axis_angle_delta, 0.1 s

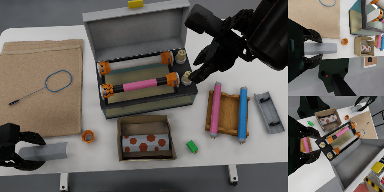R 516 -145 189, 17 33 -93, 91 -42 2, 43. L 317 331 31, 4 -50 -87, -100 -10 1, 52. Camera 152 5 824, 41 0 -91, -2 -100 -1

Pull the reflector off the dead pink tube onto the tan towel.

right position: -0.1 -0.4 0.1; rotation: -0.15 0.34 -0.93 4.3; gripper: 4.3
left position: -0.1 0.0 -0.8; rotation: -0.16 0.96 -0.23 0.3; gripper: 1.1
